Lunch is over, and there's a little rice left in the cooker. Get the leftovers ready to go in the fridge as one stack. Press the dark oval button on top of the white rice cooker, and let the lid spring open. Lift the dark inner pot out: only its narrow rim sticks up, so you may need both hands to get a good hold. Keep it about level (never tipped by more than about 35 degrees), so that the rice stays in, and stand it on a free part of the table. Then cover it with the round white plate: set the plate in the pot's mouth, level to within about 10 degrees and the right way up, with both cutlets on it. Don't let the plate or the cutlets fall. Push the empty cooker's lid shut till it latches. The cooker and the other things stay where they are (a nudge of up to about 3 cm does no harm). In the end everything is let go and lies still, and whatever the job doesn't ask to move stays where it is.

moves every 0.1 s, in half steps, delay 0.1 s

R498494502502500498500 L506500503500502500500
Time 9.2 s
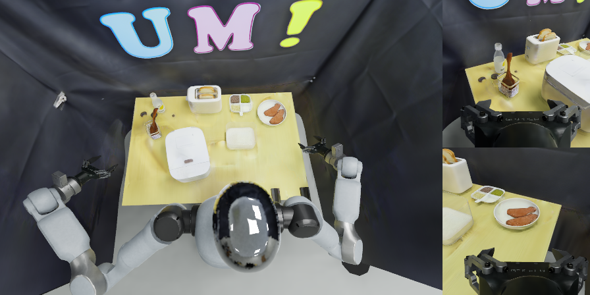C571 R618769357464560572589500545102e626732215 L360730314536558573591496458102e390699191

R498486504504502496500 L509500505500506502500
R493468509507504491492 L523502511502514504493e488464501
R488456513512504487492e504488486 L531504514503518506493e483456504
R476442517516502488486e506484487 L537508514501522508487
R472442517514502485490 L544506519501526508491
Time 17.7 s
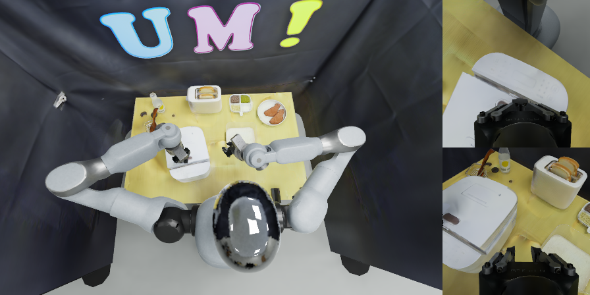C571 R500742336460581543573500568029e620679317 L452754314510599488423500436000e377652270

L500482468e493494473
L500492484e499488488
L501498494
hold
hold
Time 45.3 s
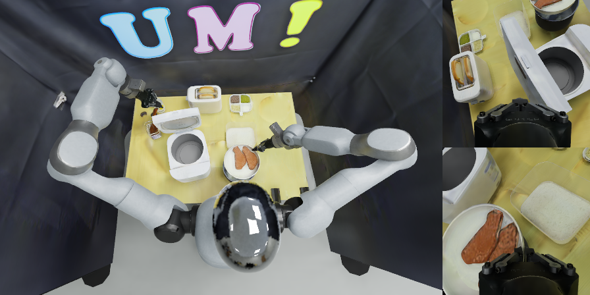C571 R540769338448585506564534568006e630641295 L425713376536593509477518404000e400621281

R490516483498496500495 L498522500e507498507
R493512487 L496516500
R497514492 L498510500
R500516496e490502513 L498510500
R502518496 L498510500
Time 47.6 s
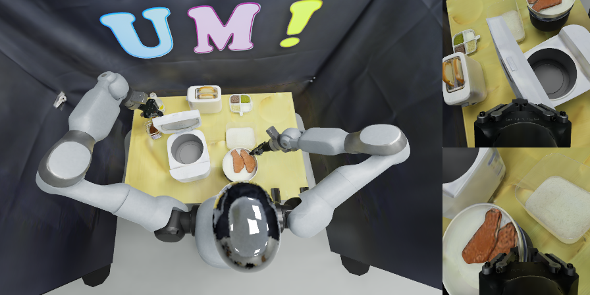C571 R538775335448585504562535570018e628643299 L426718367536593511478520405000e399618273

R512478499 L521526420e469508438
R514472498 L521532422e468514442
R516468498 L523536426
R521460496500500500511 L523540426
R523456497500500500511 L521544426
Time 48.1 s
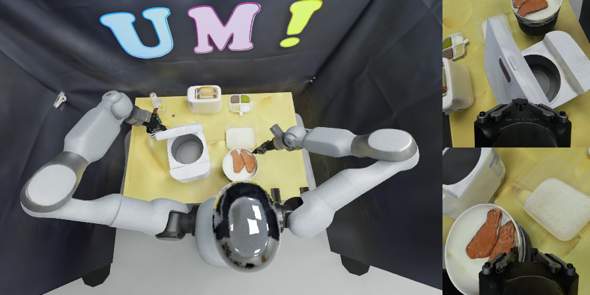C571 R542769335448585504562535570019e630639293 L430724349536593511478520405000e392619257

R526450499502500500521 L520548430
R528446499502500500515e504462452 L520550434e478522463
R524450499500500500519e492456461 L517554438e476524467
R524458499500500500512 L517556440
R516470498500500500511 L517558444
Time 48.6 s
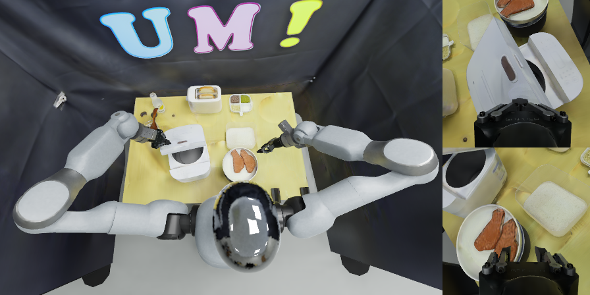C571 R548757335448585504562535570046e632632282 L434736335536593510477519405000e388623249

R510480499502500500506e481468490 L516560448
R504490498e471464503 L515562453
R504498496 L515564457
L512566463
L512564465e477534507
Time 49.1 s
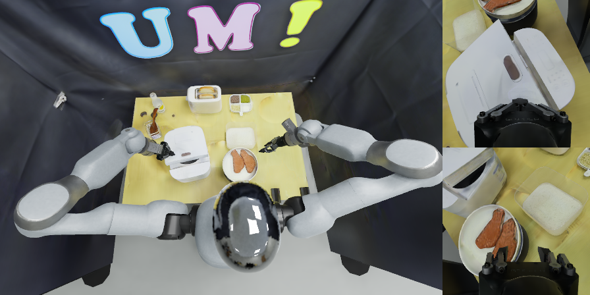C571 R551753335448585505563534570054e629626280 L436751325536593510477519405000e385627248

R496498498e483486506 L509558471e477536507
Re481484508 L509552477
L506540485
L506532487
L503518492
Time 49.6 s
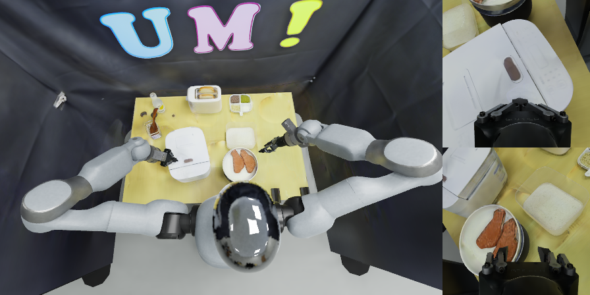C571 R550753334448585504562535570054e627624280 L437763321536593509477519405000e381634251

L503510494
L503498494500498500514
L501488494500498500505
Re489492505 L493460491498500500514
Re489492505 L486438496500502500510
